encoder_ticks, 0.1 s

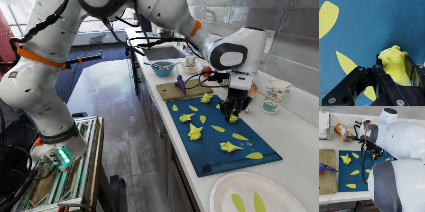R joints 7 37 -16 -91 10 127 73, 693 -83 30, -1 -2 -100, 100 7 -1, 38. Camera 289 -535 451, 17 82 -55, 97 -22 -4
2122,2471,1867,1014,2162,3497,2882,38

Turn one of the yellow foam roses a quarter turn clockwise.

2155,2487,1826,1021,2213,3493,3137,0
